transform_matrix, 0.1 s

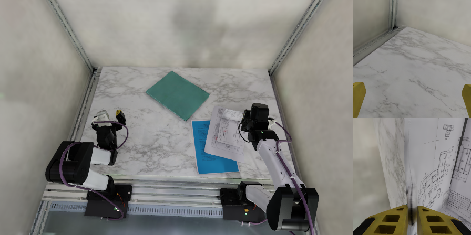R 349 -328 155, 75 -14 -65, -64 11 -76, 8. L 350 351 112, 94 30 -16, 33 -93 16, 93. Camera -87 -11 920, 47 2 -88, 4 -100 -1
right matrix: -0.175 -0.643 0.746 0.349 -0.985 0.109 -0.137 -0.328 0.007 -0.758 -0.652 0.155; gripper: 0.008
left matrix: 0.101 0.328 0.939 0.350 0.206 -0.930 0.303 0.351 0.973 0.162 -0.162 0.112; gripper: 0.093

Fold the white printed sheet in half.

right matrix: -0.192 -0.570 0.799 0.319 -0.981 0.110 -0.157 -0.321 0.002 -0.814 -0.580 0.149; gripper: 0.000
left matrix: 0.101 0.328 0.939 0.350 0.206 -0.930 0.303 0.351 0.973 0.162 -0.161 0.112
